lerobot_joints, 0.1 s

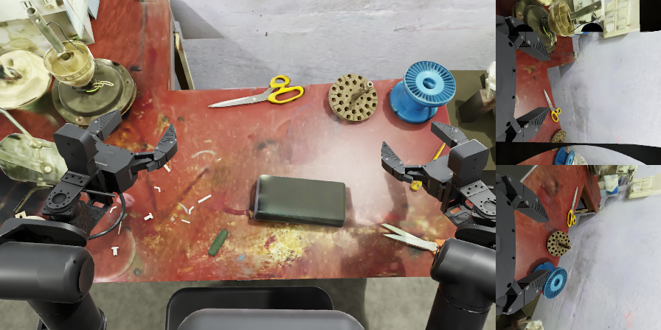R joints 14 -11 -25 -140 10 52 49, 471 -335 155, 85 25 -46, 35 -92 15, 108. L joints 1 12 15 -156 17 83 -16, 468 204 231, 87 -28 -40, -29 -96 3, 108. Camera 150 8 844, 33 0 -94, 0 -100 0
{"right_j1.pos": 13.8, "right_j2.pos": -10.8, "right_j3.pos": -24.9, "right_j4.pos": -140.3, "right_j5.pos": 9.7, "right_j6.pos": 52.3, "right_j7.pos": 49.1, "right_grip.pos": 100, "left_j1.pos": 1.1, "left_j2.pos": 11.8, "left_j3.pos": 14.7, "left_j4.pos": -156.3, "left_j5.pos": 17.4, "left_j6.pos": 83.0, "left_j7.pos": -15.7, "left_grip.pos": 100}

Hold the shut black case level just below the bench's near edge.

{"right_j1.pos": 24.8, "right_j2.pos": -11.5, "right_j3.pos": -27.7, "right_j4.pos": -138.2, "right_j5.pos": 2.9, "right_j6.pos": 33.3, "right_j7.pos": 45.8, "right_grip.pos": 100, "left_j1.pos": -4.1, "left_j2.pos": 16.0, "left_j3.pos": 16.3, "left_j4.pos": -153.8, "left_j5.pos": 31.4, "left_j6.pos": 89.6, "left_j7.pos": -13.1, "left_grip.pos": 100}
